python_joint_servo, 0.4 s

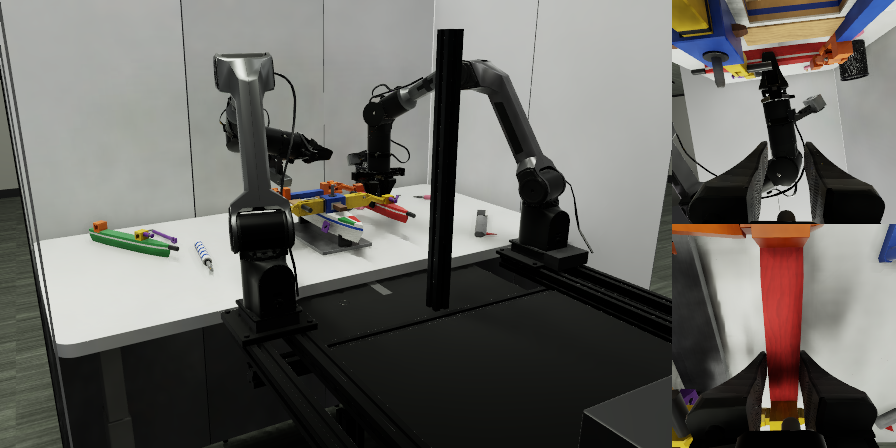R joints 20 123 -90 0 63 20, 386 -162 71, -3 2 -100, -1 -100 -2, 26. L joints -14 115 -75 -89 62 -47, 388 -6 209, 11 -95 -28, 99 7 15, 31. Camera -816 626 453, 84 -46 -29, -49 -87 -1
right.servo_j([0.357, 2.146, -1.567, 0.003, 1.101, 0.357])
right.gripper.move(0.026)
left.servo_j([-0.249, 2.013, -1.308, -1.560, 1.084, -0.819])
left.gripper.move(0.031)

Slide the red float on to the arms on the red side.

right.servo_j([0.367, 2.151, -1.573, 0.010, 1.097, 0.360])
right.gripper.move(0.000)
